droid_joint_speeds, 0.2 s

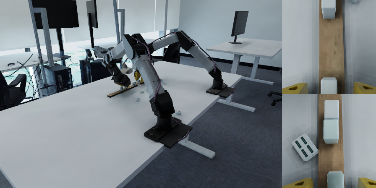R joints 20 140 115 -54 -34 -69, 454 -54 30, -2 58 -81, 100 3 -1, 38. L joints -15 134 105 -50 34 70, 448 94 33, 1 -59 -81, -100 -3 0, 38. Camera -396 932 476, 60 -70 -39, -76 -65 0

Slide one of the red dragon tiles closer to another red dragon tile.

[0.00, 0.00, 0.00, 0.00, 0.00, 0.00, 0.63, 0.00, 0.00, 0.00, 0.00, 0.00, 0.00, 0.59]
